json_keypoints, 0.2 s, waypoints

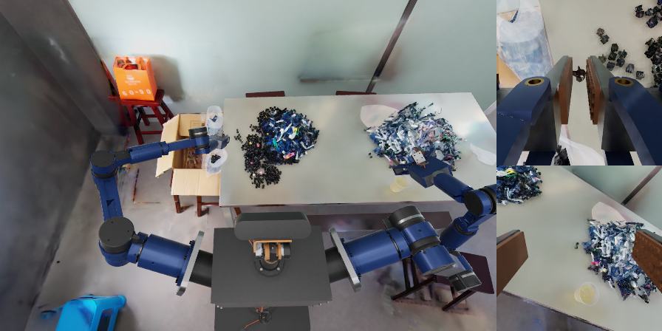R 321 -505 383, 80 -1 -60, 29 -87 40, 75. L 649 172 74, 71 -19 -68, -26 -97 0, 11. Camera -177 42 1191, 50 1 -86, -1 -100 -2
{"right": {"points": [225.5, -504.3, 455.7, 307.1, -463.5, 364.3, 335.1, -546.4, 402.0]}, "left": {"points": [564.5, 194.5, 155.9, 645.4, 156.9, 74.2, 653.5, 186.6, 74.3]}}

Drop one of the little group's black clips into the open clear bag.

{"right": {"points": [225.6, -504.4, 456.0, 307.4, -463.7, 364.8, 335.3, -546.6, 402.6]}, "left": {"points": [504.1, 236.8, 136.5, 586.8, 205.3, 55.0, 591.9, 224.6, 55.1]}}
